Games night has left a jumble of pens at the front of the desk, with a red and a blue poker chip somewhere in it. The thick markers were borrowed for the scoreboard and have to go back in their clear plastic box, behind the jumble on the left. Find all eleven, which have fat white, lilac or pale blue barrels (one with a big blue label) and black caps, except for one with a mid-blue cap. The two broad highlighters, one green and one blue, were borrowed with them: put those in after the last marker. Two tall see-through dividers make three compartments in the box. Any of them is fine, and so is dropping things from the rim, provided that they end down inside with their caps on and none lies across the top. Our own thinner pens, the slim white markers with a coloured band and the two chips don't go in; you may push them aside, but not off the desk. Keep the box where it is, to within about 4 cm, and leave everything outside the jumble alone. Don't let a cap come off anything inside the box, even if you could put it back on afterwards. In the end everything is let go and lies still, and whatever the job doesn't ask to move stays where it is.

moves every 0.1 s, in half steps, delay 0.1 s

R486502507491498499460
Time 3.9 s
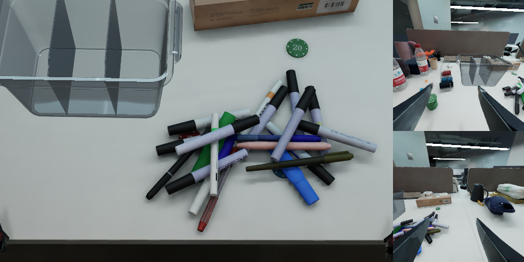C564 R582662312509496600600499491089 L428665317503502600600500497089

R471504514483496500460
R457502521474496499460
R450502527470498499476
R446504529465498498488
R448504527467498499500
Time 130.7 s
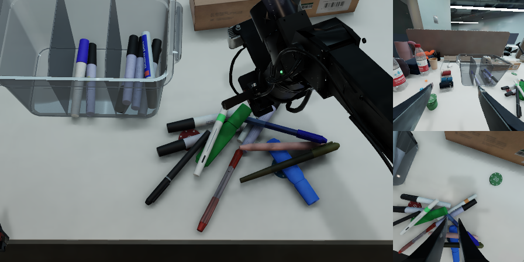C564 R531693360487594531589497546022 L428665317503502600600500497089

R484490506505450503500
R484494506502450504500
R485498504501450503500
R486498500501450503500
R484496499501450503500
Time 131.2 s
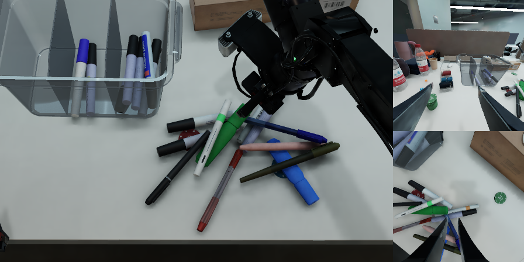C564 R530692361477594526567496574022 L428665317503502600600500497089

R484496499502450504500
R486498500501450506500
R486496500499450504500
R486496500499450504500
R486496495499450504500
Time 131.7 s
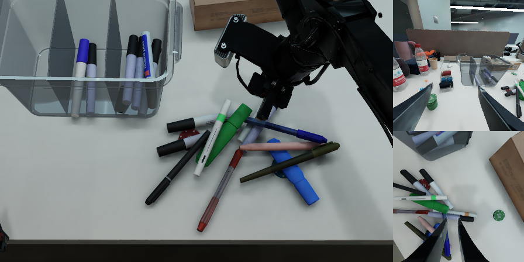C564 R529692362470594517537495593022 L428665317503502600600500497089

R485498494499450504500
R485496494499450504500
R486496495499450504500
R489496495499450504500
R487498494499450504500
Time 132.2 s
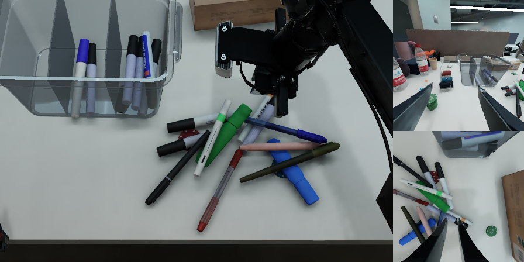C564 R527692363467594506502495600022 L428665317503502600600500497089

R488498492498450506500
R490498490498468506500
R491496489497484505500
R489494495498494506500
R491496496498496506500
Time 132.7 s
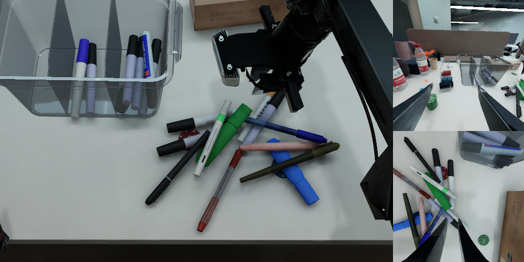C564 R527692363467594498478495597022 L428665317503502600600500497089

R491498496498498506500
R491498496498498506500
R492498497
R494498498
hold
